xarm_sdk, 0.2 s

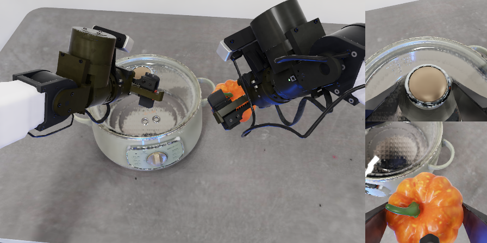R 338 -40 204, 43 38 -82, 67 -75 0, 75. L 406 138 176, 75 -30 -59, -37 -93 1, 58. Camera -40 16 623, 61 5 -79, 8 -100 0
right.set_servo_cartesian([338.0, -40.4, 204.3, 179.8, -35.1, 41.9])
right.set_gripper_position(727)
left.set_servo_cartesian([406.1, 137.7, 176.3, 179.4, -54.0, -21.1])
left.set_gripper_position(558)

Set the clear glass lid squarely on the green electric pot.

right.set_servo_cartesian([337.2, -40.7, 202.8, 180.0, -34.7, 41.8])
right.set_gripper_position(595)
left.set_servo_cartesian([406.1, 137.7, 176.4, 179.4, -54.0, -21.1])
left.set_gripper_position(256)
